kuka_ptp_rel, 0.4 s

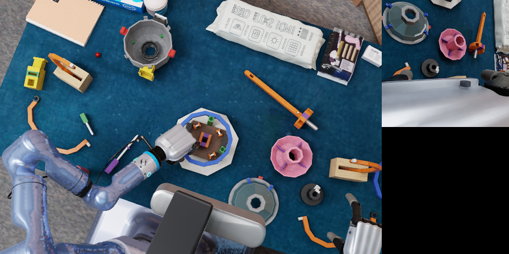R joints 1 -55 2 -107 -92 89 3, 308 -385 234, 39 51 -76, 89 2 46, 99, tips -22 47 137, -29 165 135, -29 84 76, -47 87 73, -63 88 64. L joints -51 -97 -11 -113 33 67 60, 333 38 72, -25 -44 -86, 88 -47 -2, 14, tips 31 90 130, 37 124 129, 36 85 76, 53 87 71, 71 91 66. Camera 214 -22 1363, 16 6 -99, 35 -94 0

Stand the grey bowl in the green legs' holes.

R: GRIP(99.0)
L: PTP_REL {A1 -0.31, A2 4.10, A3 -0.89, A4 -3.22, A5 -1.42, A6 -0.85, A7 -0.10}
L: GRIP(20.2)
